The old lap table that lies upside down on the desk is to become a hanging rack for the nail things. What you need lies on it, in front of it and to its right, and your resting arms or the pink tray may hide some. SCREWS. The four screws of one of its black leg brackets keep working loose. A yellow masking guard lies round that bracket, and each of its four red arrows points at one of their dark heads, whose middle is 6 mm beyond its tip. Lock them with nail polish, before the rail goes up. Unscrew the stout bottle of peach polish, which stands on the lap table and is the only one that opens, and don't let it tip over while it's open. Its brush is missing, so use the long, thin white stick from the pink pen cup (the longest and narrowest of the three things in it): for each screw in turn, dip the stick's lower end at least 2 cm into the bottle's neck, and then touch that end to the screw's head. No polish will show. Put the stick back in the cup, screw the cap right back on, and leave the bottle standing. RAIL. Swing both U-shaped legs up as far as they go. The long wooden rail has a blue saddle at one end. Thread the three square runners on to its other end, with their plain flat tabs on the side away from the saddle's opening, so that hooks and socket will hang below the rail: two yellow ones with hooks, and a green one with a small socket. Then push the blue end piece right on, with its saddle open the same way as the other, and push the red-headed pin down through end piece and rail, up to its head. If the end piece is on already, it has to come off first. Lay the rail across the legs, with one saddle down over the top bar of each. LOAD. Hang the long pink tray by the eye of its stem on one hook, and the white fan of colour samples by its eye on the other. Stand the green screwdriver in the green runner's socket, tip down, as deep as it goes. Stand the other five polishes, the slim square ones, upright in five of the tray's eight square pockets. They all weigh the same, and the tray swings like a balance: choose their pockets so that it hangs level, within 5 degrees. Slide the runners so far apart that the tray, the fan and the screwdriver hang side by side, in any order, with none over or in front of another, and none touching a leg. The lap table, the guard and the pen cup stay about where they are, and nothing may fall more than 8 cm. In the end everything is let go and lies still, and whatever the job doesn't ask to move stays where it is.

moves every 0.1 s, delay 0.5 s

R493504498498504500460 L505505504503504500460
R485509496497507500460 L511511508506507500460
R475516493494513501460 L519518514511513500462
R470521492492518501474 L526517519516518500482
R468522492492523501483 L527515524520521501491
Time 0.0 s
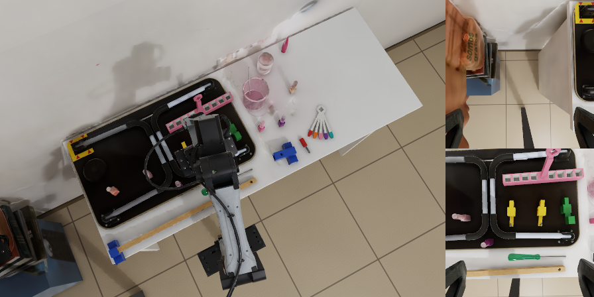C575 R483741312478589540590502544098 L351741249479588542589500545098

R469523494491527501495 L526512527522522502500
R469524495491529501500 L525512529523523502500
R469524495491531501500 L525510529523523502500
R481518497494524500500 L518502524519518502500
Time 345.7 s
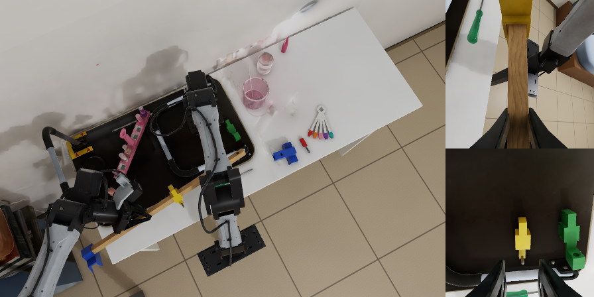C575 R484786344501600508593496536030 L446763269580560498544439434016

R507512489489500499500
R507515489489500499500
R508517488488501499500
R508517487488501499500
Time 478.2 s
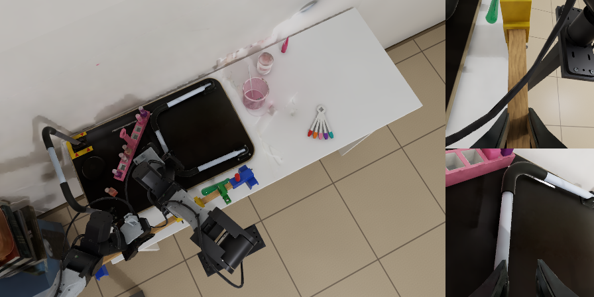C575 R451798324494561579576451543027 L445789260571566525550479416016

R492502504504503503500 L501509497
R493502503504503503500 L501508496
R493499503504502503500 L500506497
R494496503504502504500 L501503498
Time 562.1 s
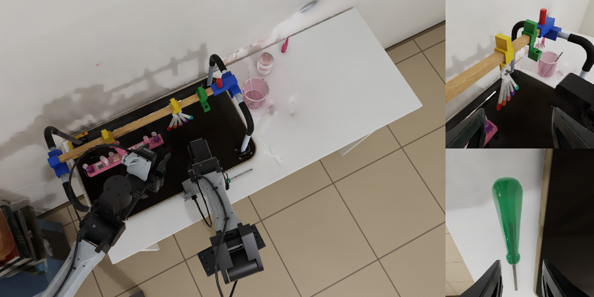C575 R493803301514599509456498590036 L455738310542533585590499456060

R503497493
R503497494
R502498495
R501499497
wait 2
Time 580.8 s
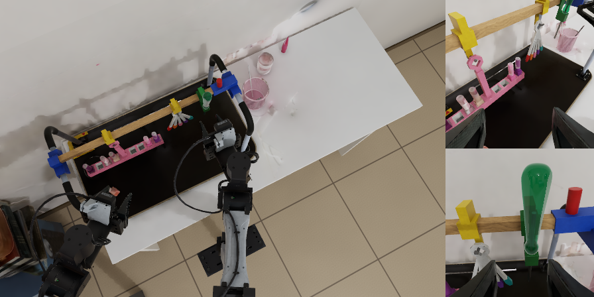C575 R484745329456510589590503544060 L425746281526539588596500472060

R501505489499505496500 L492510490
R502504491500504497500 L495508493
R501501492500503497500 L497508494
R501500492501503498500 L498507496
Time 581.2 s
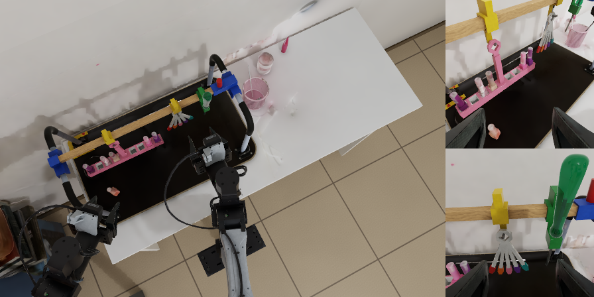C575 R481747323459514590591502542060 L421748277524540588597499474060

R499500492 L497507496
R500499492 L497507496
R502498495 L497507496
R503496498 L498505496
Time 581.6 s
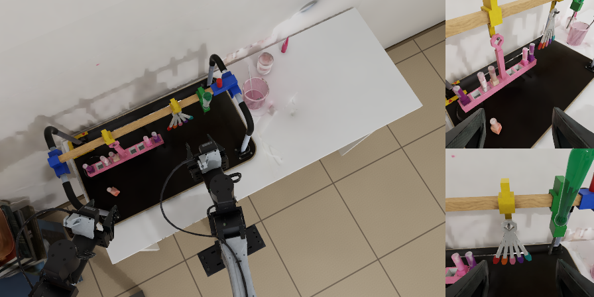C575 R480748319461516591592501539060 L419748276524541588597498474060

R502495499 L499502498
R501495499
R501494498
R501494499
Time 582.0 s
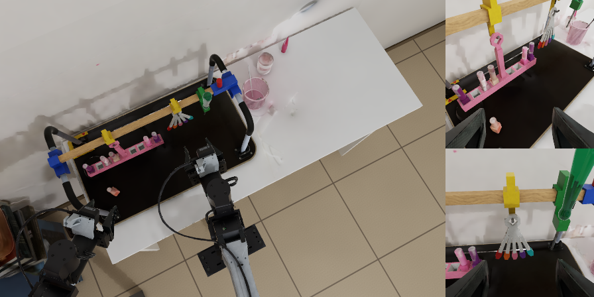C575 R479749317462517591592500538060 L419750275524542588597498474060

R501495499
R500497500
R500497500
R500497500
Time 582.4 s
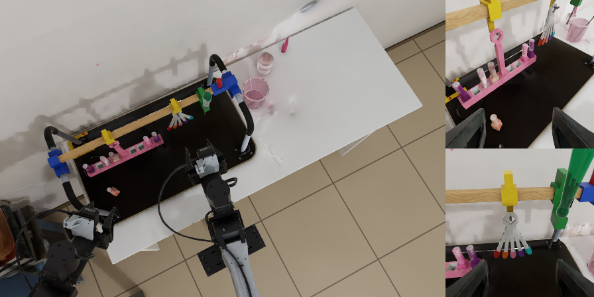C575 R479749317463517591593499537060 L419750275525542587596499473060

R500497500
R500498500
R500497500
R500498500
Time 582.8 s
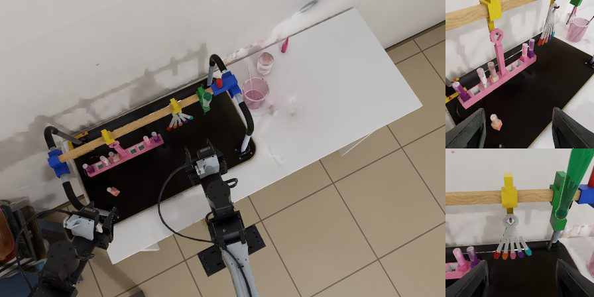C575 R479749317463517592593499537060 L419750275525542587596499473060

R500498500
hold
hold
hold
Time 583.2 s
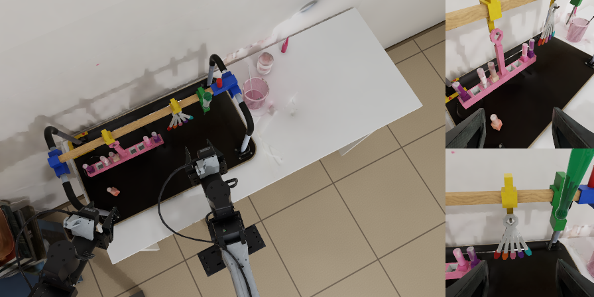C575 R479749317463516592593499537060 L419750275525542587596499473060

hold
hold
hold
hold
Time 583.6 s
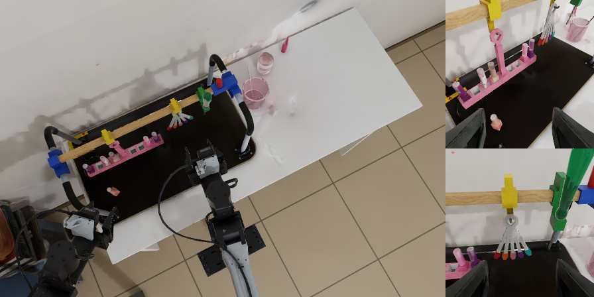C575 R479749317463516592593499537060 L419750275525542587596499473060

hold
hold
hold
hold
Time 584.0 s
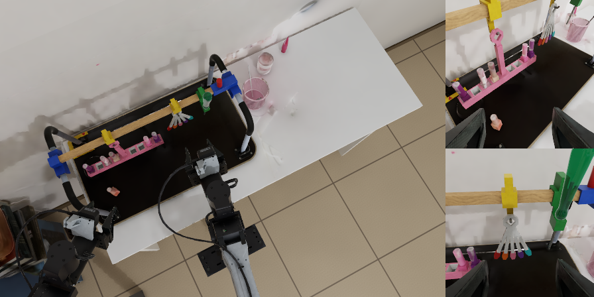C575 R479749317463516592593499537060 L419750275525542587596499473060

done
